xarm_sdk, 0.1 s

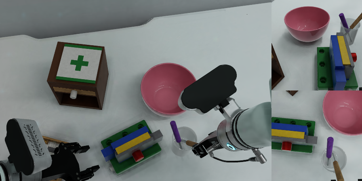R 262 -178 152, 21 7 -97, 42 -91 2, 36. L 285 74 94, 22 -67 -71, -95 -31 0, 43. Camera 96 1 806, 42 -8 -90, -18 -98 0
right.set_servo_cartesian([262.0, -178.3, 151.7, 178.7, -12.9, 25.0])
right.set_gripper_position(495)
left.set_servo_cartesian([285.4, 74.4, 94.0, 179.8, -45.0, -71.7])
left.set_gripper_position(595)

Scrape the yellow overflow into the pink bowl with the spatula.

right.set_servo_cartesian([265.9, -176.5, 135.8, 178.6, -13.0, 23.7])
right.set_gripper_position(482)
left.set_servo_cartesian([290.2, 64.0, 83.0, 179.8, -45.1, -71.7])
left.set_gripper_position(577)
